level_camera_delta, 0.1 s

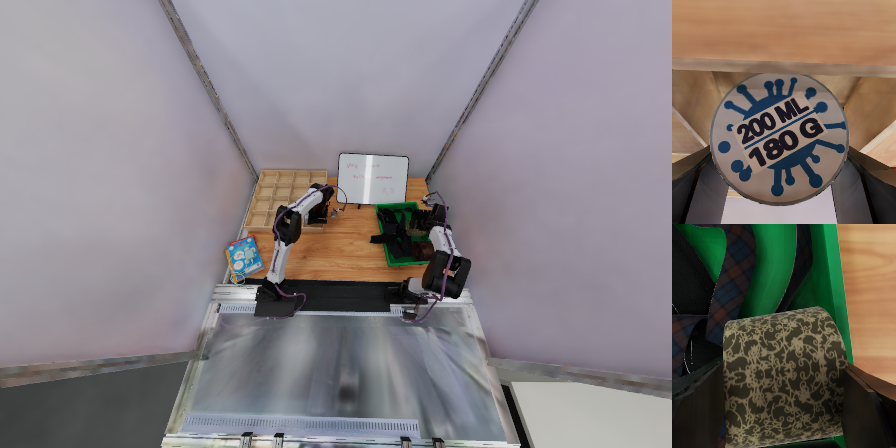R 421 848 504, 5 70 71, 100 0 -6, 71. L -152 900 570, -22 98 2, 0 2 -100, 59. Camera 953, -1 86 51, 100 1 0

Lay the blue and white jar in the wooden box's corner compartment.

R502507499501498500465 L501509498498503500459
